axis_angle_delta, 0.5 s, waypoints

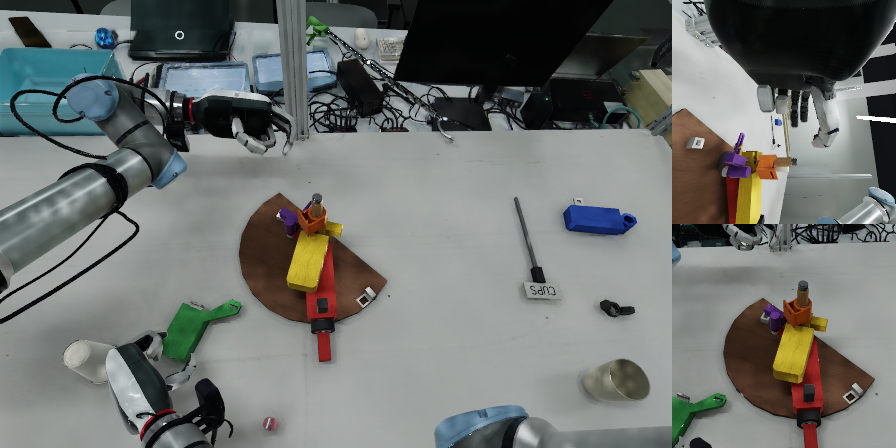R 351 244 86, 43 -18 -88, 41 91 1, 76, tips -28 93 199, -27 182 198, -52 159 185, -19 106 114, -62 116 85. L 713 38 270, -68 -57 46, -49 82 28, 53, tips -66 -96 181, -64 -168 184, -84 -159 173, -37 -102 119, -79 -117 77. Camera 186 -29 844, 50 -7 -86, -6 -100 5

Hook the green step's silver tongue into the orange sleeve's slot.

right position: -0.3 1.6 -1.1; rotation: -0.58 -0.53 0.61 2.5; gripper: 8.4; thumb: 0.0 0.0 0.0; index: 0.0 0.0 0.0; middle: 0.0 0.0 0.0; ring: 0.0 0.0 0.0
left position: 0.0 0.0 0.0; rotation: -0.50 -0.54 -0.68 0.1; gripper: 6.0; thumb: 0.0 -0.1 0.0; index: 0.0 0.1 0.0; ring: 0.0 0.0 0.0
